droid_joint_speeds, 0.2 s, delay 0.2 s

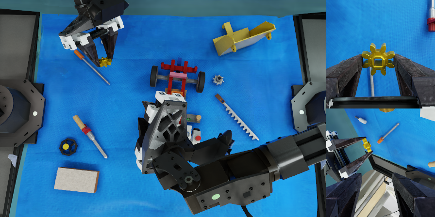R joints 22 25 -18 -49 80 -143, -41 50 214, 65 36 -67, -76 26 -60, 35. L joints 45 9 22 -38 84 95, 121 171 116, -65 -21 -73, -64 67 38, 35. Camera -136 20 657, 23 -1 -97, 1 -100 1

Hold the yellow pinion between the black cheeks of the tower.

[0.00, 0.00, 0.00, 0.00, 0.00, 0.00, 0.43, -0.29, 0.28, -0.36, -0.21, 0.39, 0.19, 1.00]
